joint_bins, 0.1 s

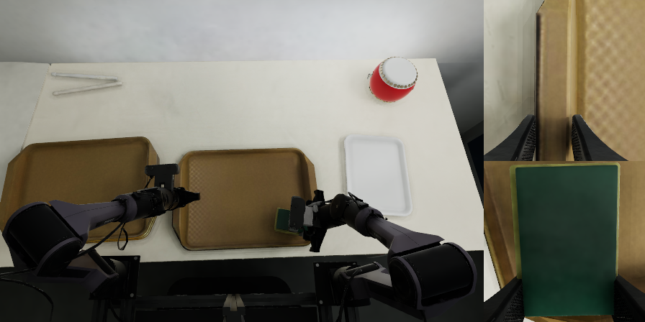R joints 8 84 -18 33 28 -95, 151 -209 48, 3 24 -97, 99 -13 0, 56. L joints -43 92 -27 40 15 -83, 220 165 38, 33 -7 -94, 8 -99 10, 27. Camera -12 -13 942, 36 -1 -93, 3 -100 2

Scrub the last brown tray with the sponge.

115 125 126 123 134 132 39 127 127 128 131 129 125 0
